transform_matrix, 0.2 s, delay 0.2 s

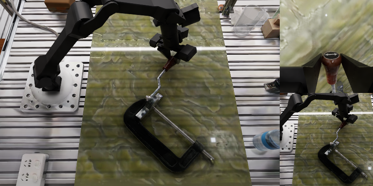R 491 100 42, 24 -22 -94, 70 -63 33, 39. Camera 354 -316 709, 0 37 -93, 100 -1 -1
matrix: 0.669 0.702 0.243 0.491 0.743 -0.631 -0.224 0.100 -0.004 0.330 -0.944 0.042; gripper: 0.039

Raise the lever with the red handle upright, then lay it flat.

matrix: 0.663 0.711 0.236 0.492 0.749 -0.621 -0.230 0.100 -0.017 0.329 -0.944 0.034; gripper: 0.036
